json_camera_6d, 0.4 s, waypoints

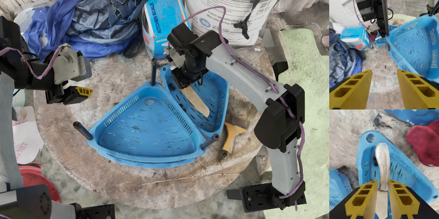R 66 -98 833, -14 23 96, 81 -53 24, 21. L -191 -70 595, 65 -1 76, 23 96 -18, 49. Camera 830, 7 -32 -95
{"right": {"position": [0.066, -0.098, 0.833], "rotation": [-0.571, -0.814, 0.112, 0.809, -0.534, 0.243], "gripper": 0.021}, "left": {"position": [-0.191, -0.070, 0.595], "rotation": [0.723, -0.293, -0.625, 0.228, 0.956, -0.185], "gripper": 0.049}}

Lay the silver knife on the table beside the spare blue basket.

{"right": {"position": [0.230, -0.115, 0.804], "rotation": [-0.430, -0.889, 0.159, 0.896, -0.398, 0.198], "gripper": 0.000}, "left": {"position": [-0.191, -0.069, 0.595], "rotation": [0.723, -0.293, -0.625, 0.228, 0.956, -0.185], "gripper": 0.050}}
